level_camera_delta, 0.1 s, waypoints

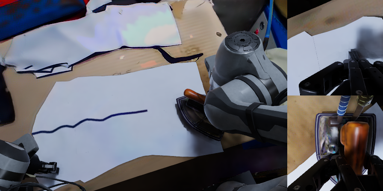R 244 728 263, 12 99 -8, -50 -1 -87, 32. L -309 841 70, 36 93 -5, -93 35 -1, 0. Camera 857, 0 92 39, 100 0 0

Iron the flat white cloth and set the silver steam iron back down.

R467505468500508499468 L500506500499500501500
